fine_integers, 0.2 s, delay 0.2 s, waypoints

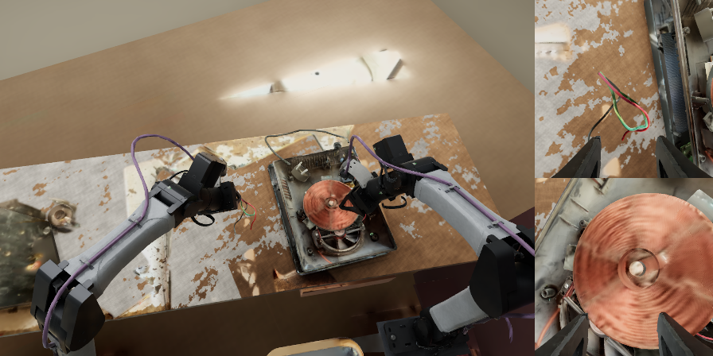R 335 -265 131, 16 49 -86, 63 -72 -29, 44. L 375 42 150, 31 -43 -85, -11 -90 42, 35. Camera 5 -1 951, 46 -7 -88, -14 -99 0
33493,-26478,13101,-25358,-8540,-4464,4394,37527,4174,15019,26538,-537,4585,3493

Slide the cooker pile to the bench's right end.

34714,-20523,12493,-25397,-13455,-4622,4384,35336,12235,17563,28415,-2733,4662,3552
